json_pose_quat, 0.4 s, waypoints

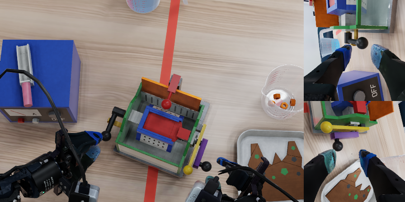R 228 -107 100, 69 41 -60, 72 -33 61, 31. L 255 104 74, 66 -61 -44, -47 12 -87, 28. Camera 57 -20 913, 33 4 -94, 13 -99 0
{"right": {"position": [0.228, -0.107, 0.100], "rotation": [0.073, 0.687, 0.574, 0.441], "gripper": 0.031}, "left": {"position": [0.255, 0.104, 0.074], "rotation": [0.154, -0.429, 0.731, -0.507], "gripper": 0.028}}

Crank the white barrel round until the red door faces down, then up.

{"right": {"position": [0.219, -0.103, 0.082], "rotation": [0.117, 0.624, 0.629, 0.448], "gripper": 0.032}, "left": {"rotation": [0.155, -0.430, 0.731, -0.507]}}
